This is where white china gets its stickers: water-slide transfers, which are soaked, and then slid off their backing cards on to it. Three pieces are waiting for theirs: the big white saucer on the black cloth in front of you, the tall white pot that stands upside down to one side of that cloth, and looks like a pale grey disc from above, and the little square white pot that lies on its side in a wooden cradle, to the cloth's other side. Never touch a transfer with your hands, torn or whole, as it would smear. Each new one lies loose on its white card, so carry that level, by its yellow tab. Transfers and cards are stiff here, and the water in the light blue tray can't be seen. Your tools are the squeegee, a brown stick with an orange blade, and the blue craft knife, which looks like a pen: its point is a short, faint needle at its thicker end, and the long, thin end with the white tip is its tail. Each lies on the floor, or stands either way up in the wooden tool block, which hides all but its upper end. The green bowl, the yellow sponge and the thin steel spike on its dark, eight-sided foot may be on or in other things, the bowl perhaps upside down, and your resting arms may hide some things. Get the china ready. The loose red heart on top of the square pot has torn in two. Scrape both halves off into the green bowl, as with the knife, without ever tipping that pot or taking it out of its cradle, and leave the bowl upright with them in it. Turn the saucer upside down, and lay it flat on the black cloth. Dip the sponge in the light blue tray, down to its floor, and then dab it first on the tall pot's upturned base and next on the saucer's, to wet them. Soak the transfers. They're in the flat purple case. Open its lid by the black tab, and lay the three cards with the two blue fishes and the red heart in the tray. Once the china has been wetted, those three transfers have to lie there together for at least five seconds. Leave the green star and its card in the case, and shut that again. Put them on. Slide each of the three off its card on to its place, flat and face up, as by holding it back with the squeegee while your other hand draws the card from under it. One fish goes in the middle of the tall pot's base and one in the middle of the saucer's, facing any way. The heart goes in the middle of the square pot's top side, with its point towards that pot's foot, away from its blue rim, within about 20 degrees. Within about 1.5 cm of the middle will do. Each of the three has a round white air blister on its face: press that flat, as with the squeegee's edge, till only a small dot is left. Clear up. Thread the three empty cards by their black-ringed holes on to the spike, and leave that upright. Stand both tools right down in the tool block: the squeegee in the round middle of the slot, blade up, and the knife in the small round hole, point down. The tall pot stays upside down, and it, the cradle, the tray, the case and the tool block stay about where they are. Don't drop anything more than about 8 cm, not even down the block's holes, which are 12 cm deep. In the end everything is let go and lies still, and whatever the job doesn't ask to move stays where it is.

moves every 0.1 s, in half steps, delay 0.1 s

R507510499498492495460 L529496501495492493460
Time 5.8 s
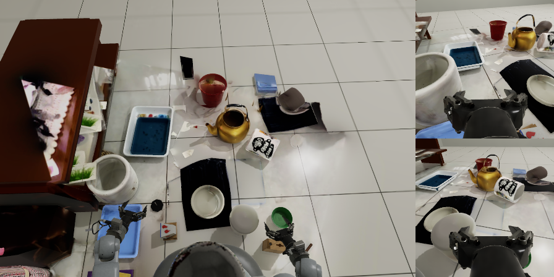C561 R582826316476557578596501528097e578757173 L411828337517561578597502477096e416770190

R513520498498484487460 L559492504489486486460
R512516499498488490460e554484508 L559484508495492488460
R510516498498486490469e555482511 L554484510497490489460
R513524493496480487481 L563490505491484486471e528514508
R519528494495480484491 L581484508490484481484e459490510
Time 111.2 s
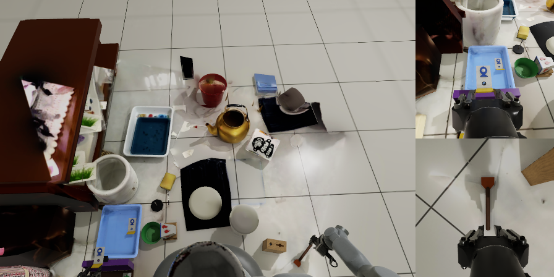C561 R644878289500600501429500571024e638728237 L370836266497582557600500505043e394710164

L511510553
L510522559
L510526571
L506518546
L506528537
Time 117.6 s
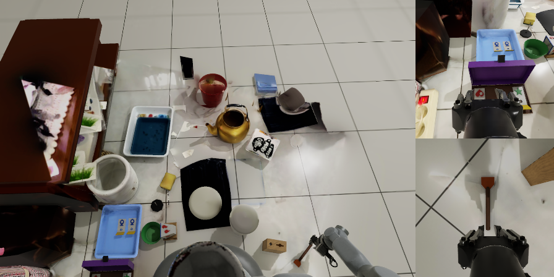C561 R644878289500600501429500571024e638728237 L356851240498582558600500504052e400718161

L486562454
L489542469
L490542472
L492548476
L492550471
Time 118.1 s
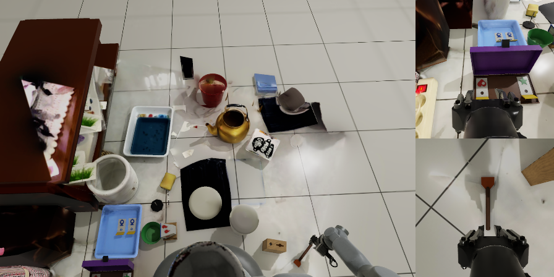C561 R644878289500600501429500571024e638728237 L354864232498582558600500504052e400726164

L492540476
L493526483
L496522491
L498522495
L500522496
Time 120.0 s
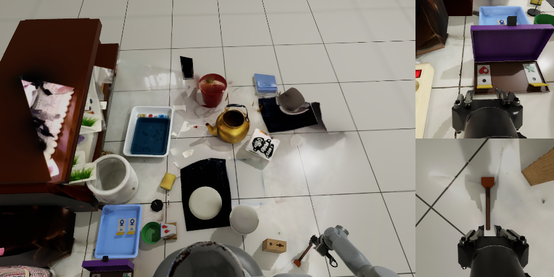C561 R644878289500600501429500571024e638728237 L352877228498582557600500504052e400738169

L500520518
L498512508
L497510505
L497512505
L497512510
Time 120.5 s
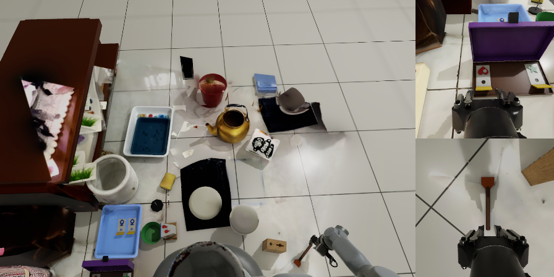C561 R644878289500600501429500571024e638728237 L353880232498582557600500504052e400742172

L496512507
L496512507
L496510507
L498506504500498500482
L497502501500498500482
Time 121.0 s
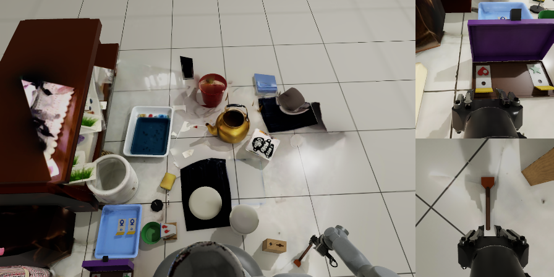C561 R644878289500600501429500571024e638728237 L353883234498582557600500504047e400744174

L498500499500500500487
L498500499500500500491
L498500499500500500491
L498500499500500500491
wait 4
L499466497
L499430497
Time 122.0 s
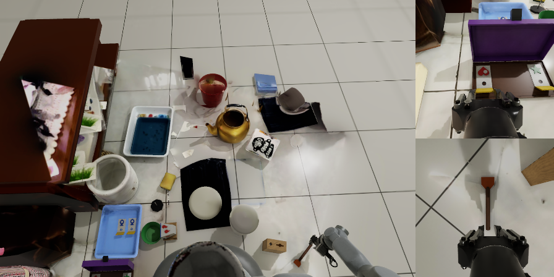C561 R644878289500600501429500571024e638728237 L353881233498582557600499505043e400740172

L499398502
L504382509
L505378507
L505378507
L507380517
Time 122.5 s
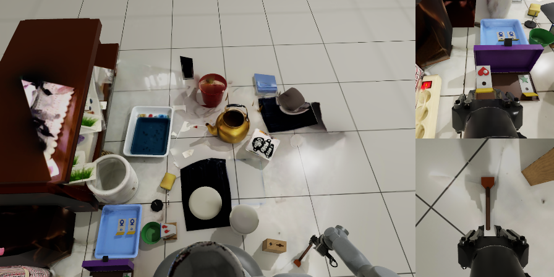C561 R644878289500600501429500571024e638728237 L352853231497582557600500505043e400720162

L509382527
L511422553e511454488
L512460572e501492498
L514474582
L509482557
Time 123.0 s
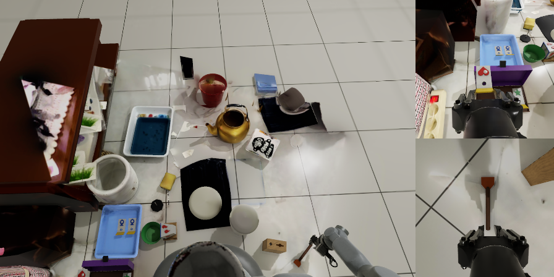C561 R644878289500600501429500571024e638728237 L353837242497582557600500505043e401707159

L509490557
L507496565
L512494585
L510494559
L510498555
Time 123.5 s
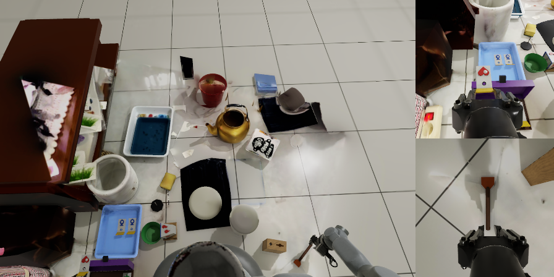C561 R644878289500600501429500571024e638728237 L355835257498582557600500504043e396710162

L510504564
L513500583
L512498556
L510510550e489532517
L509524557e484544526
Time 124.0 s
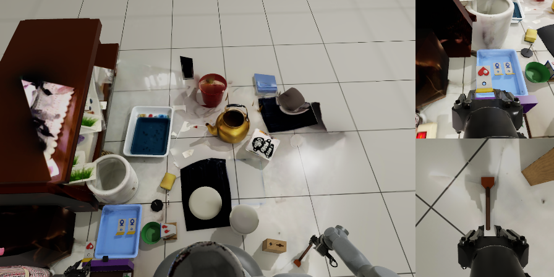C561 R644878289500600501429500571024e638728237 L357838270498582557600500505043e391716168

L509526574
L505518547
L505528539
L504546540
L505552550
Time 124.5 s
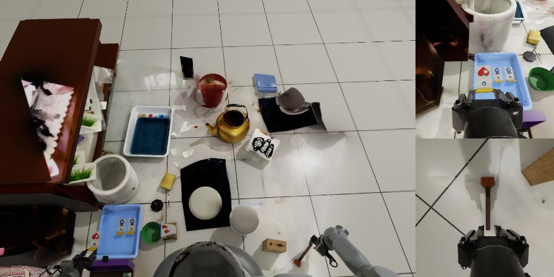C561 R644878289500600501429500571024e638728237 L359845284498582558600500504043e387726175

L501536532
L500540527
L501552532
L504558540
L500540525
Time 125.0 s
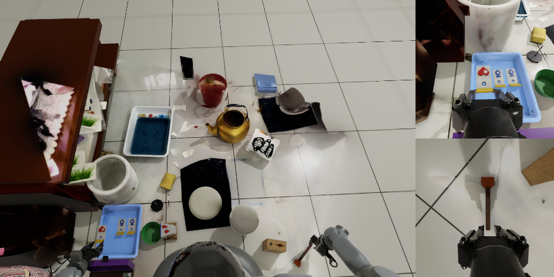C561 R644878289500600501429500571024e638728237 L360858294498582558600500504043e385737184

L500542525
L500554534
L504558540
L500542525
L501538516
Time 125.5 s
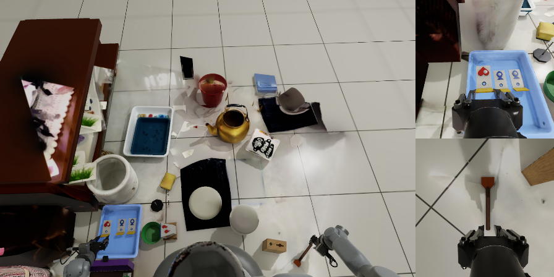C561 R644878289500600501429500571024e638728237 L360869302498582558600500504043e386748194

L501540516
L503538515
L501530512
L499518506
L499516502
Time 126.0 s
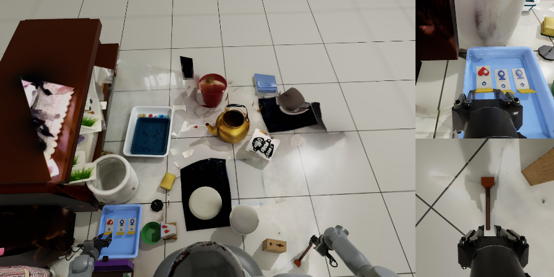C561 R644878289500600501429500571024e638728237 L360877305498582557600500504043e388754199

L502516501
L502516501
L502516501
L501516503
L502516501
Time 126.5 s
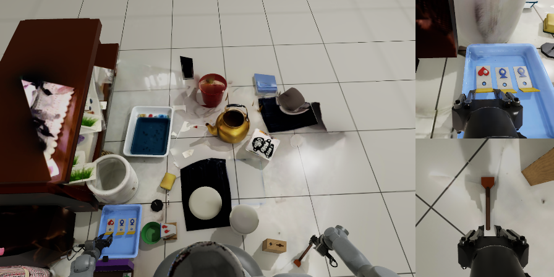C561 R644878289500600501429500571024e638728237 L360881305498582557600500504043e389756201

L500512500
L500506500500502500514
L502500501500502500509
L502498501500500500506
hold
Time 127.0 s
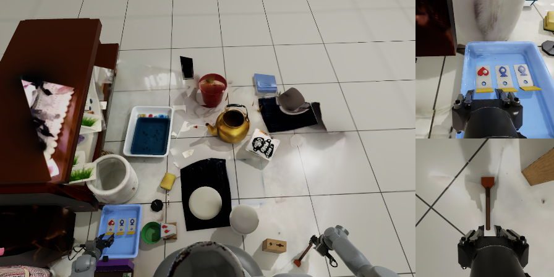C561 R644878289500600501429500571024e638728237 L361883305498582557600500504052e389757202

hold
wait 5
L501474485500500500493
L502448470500500500493
L503418468502502501495
L509398478504502500500
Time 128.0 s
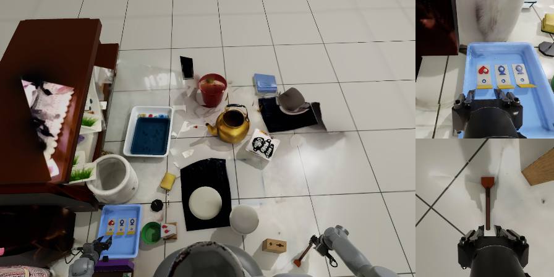C561 R644878289500600501429500571024e638728237 L361873299498582557600500505045e387750194

L512392481506502501500
L515392483506502501500
L517398473506502501500
L518400465509504500500
L524434449511502501500
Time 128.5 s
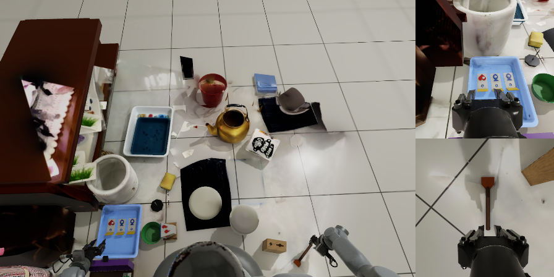C561 R644878289500600501429500571024e638728237 L363847292498579561600500504045e388733178

L524466440511500501500e548470439
L524484436510500498500e548480446
L520494440509500500500
L517506446508500502500
L519510451507500499500
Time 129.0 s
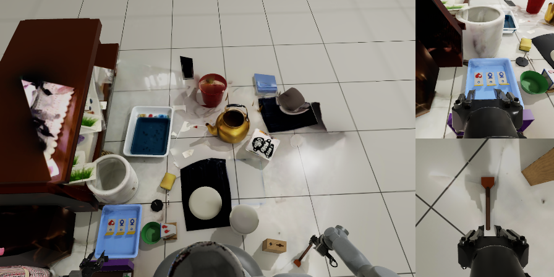C561 R644878289500600501429500571024e638728237 L369842277497572569600501504045e397725166

L513512457
L508510468503500499500
L506514480
L503520481
L502518488
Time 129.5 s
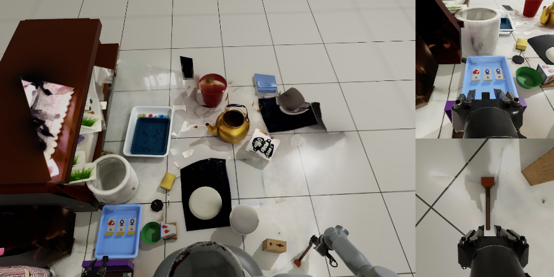C561 R644878289500600501429500571024e638728237 L371845270497570571600500504045e401725162

L504516488502500501500
L504516488
L504516488
L502514492
L501510494
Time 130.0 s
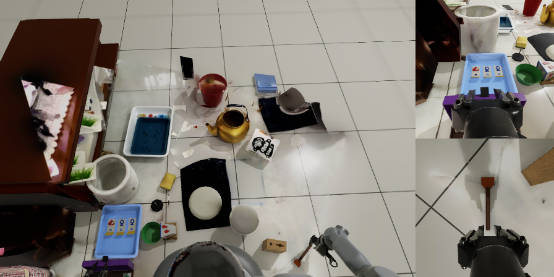C561 R644878289500600501429500571024e638728237 L371848268497570572600500504045e403727162

L500506496
hold
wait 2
L500512509
L500520518503502499500
L499518520
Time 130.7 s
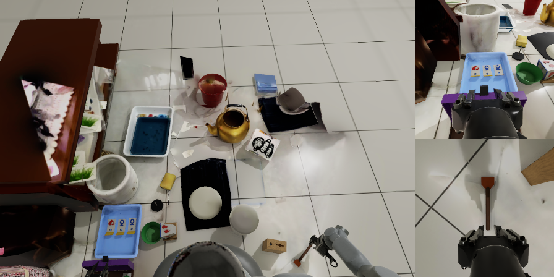C561 R644878289500600501429500571024e638728237 L372850270498569572600500504045e403729163

L498512508
L499510506
L498510508
L498510512
L499512511
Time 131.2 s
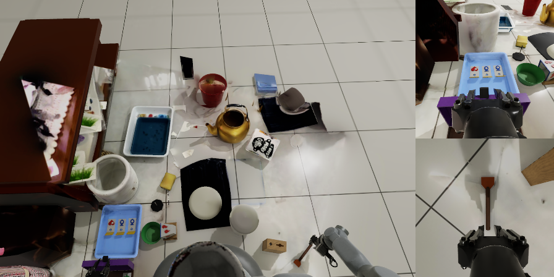C561 R644878289500600501429500571024e638728237 L372853272498569573600500503045e402732165

L497512510
L496510507
L497504505499500502495
L499502502497500501495
L502500501500500500494
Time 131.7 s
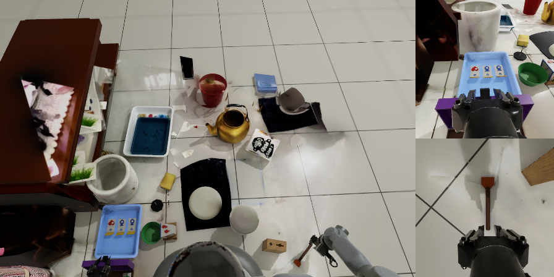C561 R644878289500600501429500571024e638728237 L371855273497570572600500503042e401734167

L501498503500502500494
L500500500500500500494
L500500500500500500494
L498500499500500500494
L498500499500500500494
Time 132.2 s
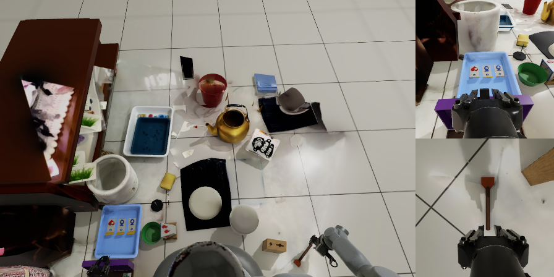C561 R644878289500600501429500571024e638728237 L371855274498569572600500503032e401734167

L500500500500500500494
L500500500500500500494
L500500500500500500494
L500500500500500500494
L500500500500500500494
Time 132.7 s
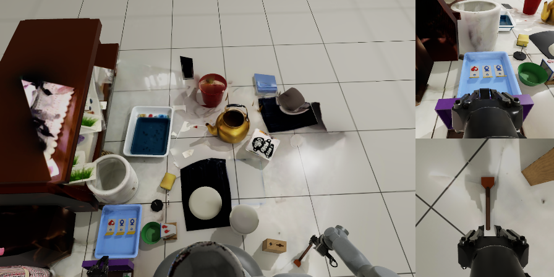C561 R644878289500600501429500571024e638728237 L371855274498569572600500503024e401734167

L500500500500500500494
L500500500500500500495
L500500500500500500495
L500500500500500500507
hold
hold
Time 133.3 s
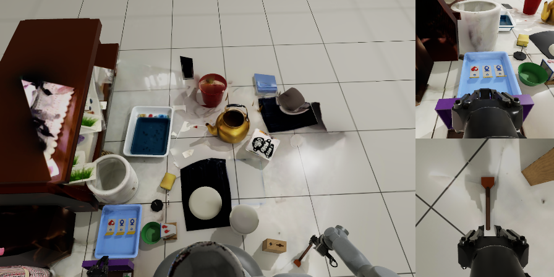C561 R644878289500600501429500571024e638728237 L371855274498569572600500503024e401733166

hold
L501492476
L503482452498500499500
L501484433494500499500
L500488430
L500492457
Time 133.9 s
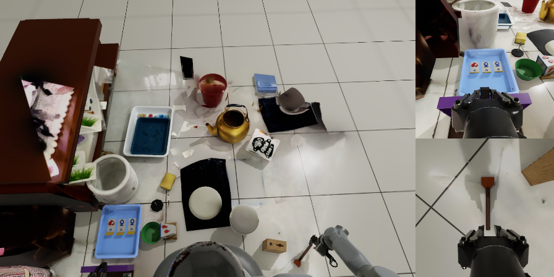C561 R644878289500600501429500571024e638728237 L372852262498571571600500503024e403728162

L499500454497500501500
L500504439
L499506450
L499514450496498500500
L499520441496500500500
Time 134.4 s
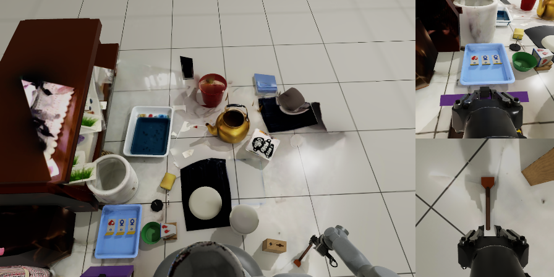C561 R644878289500600501429500571024e638728237 L372853252498571570600500502024e406724159

L499518450494498499500
L499526450494498499500
L498532447
L499530454
L499534459495500502500
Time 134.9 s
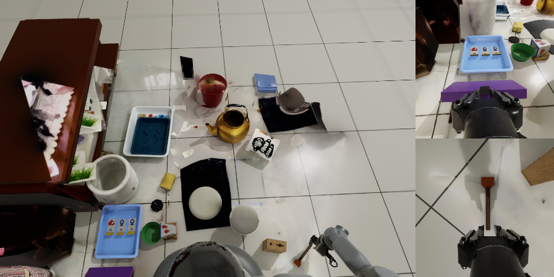C561 R644878289500600501429500571024e638728237 L373859239498573568600499503024e408725159

L498540461495500502500
L499534468
L499532477e512526504
L499534477e512530506
L499534477498500499500
